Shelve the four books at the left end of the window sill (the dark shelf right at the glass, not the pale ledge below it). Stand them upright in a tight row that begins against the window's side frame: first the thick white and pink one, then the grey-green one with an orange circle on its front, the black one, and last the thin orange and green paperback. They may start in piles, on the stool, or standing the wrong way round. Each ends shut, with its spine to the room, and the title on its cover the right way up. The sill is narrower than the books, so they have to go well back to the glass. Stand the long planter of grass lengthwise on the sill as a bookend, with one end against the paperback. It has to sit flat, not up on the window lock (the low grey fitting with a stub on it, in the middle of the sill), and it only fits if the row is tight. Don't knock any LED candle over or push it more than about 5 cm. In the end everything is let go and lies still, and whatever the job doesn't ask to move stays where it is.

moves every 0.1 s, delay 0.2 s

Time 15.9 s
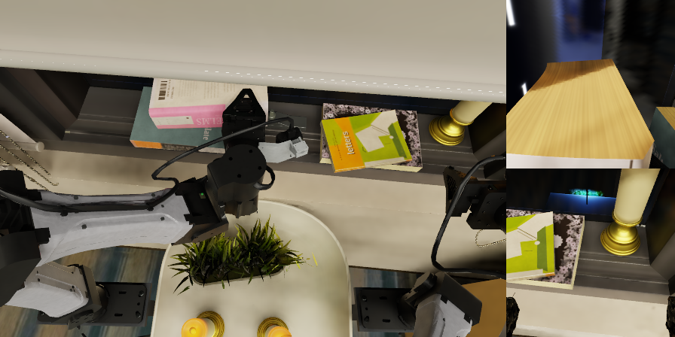C565 R586622299502553585600497500094 L494618333506503600506600497056

L408464495503506466490
L416472493505509458490
L425475490506512453490
L436478487508514448490
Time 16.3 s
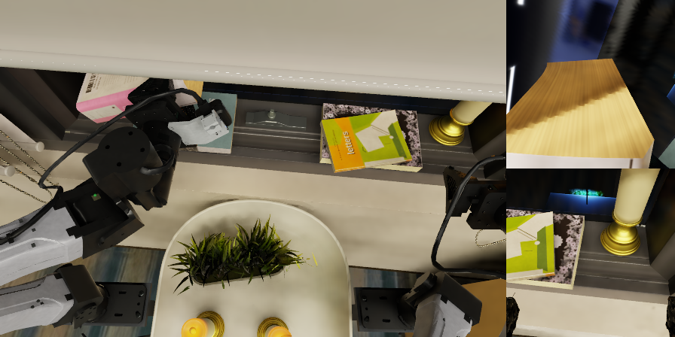C565 R586622299502553585600497500094 L463604332507498600537593499056

L443476485509515445490
L452476487508513443490
L457473491507512442490
L466470496505508447490
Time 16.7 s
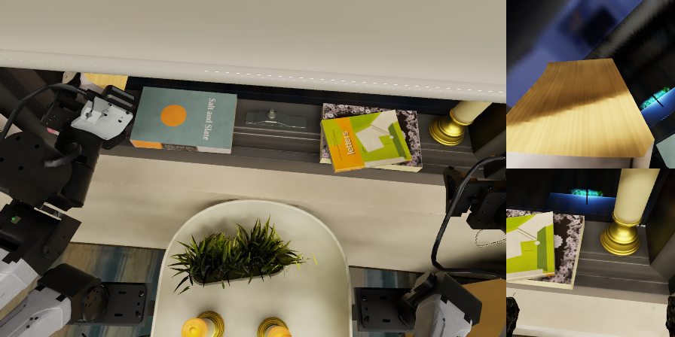C565 R586622299502553585600497500094 L434605332505497600575566498056

L470468500504505453490
L483464500506503466490
L493461501508503476490
L502463499509504486490
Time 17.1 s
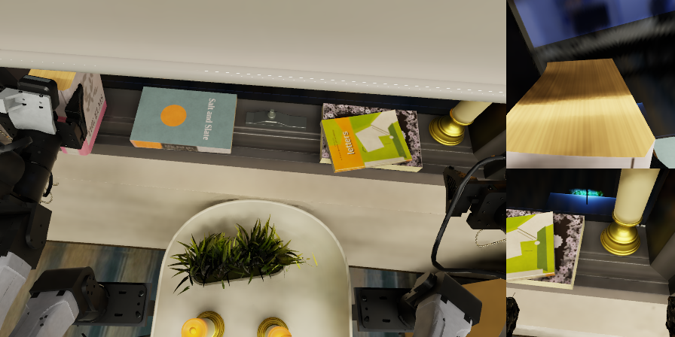C565 R586622299502553585600497500094 L417609333502503600598521498056

L504463497511503492490
L502463496512501496490
L501463496512499498490
L500463496512499498490
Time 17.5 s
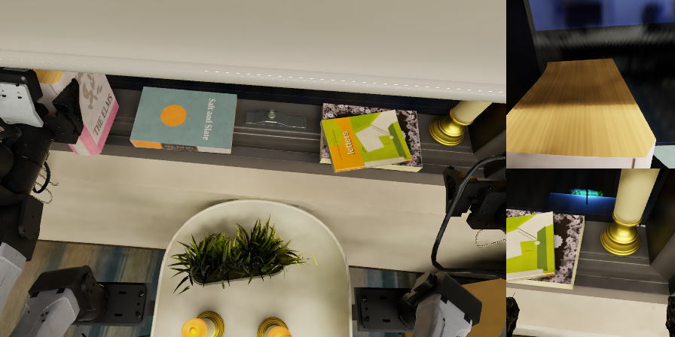C565 R586622299502553585600497500094 L417609334506506600600506494056

L500463496512499498490
L499464496512498499490
L499465496512498501490
L498467496512498502490
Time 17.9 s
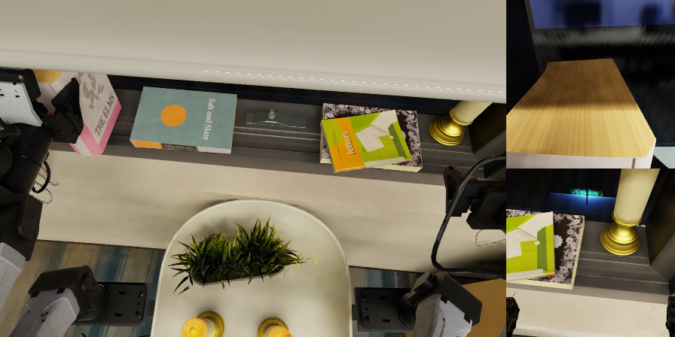C565 R586622299502553585600497500094 L417609334506506600600503494056

L498472496511498502490
L499479497509499502490
L499485499507499502490
L498490500505499501490
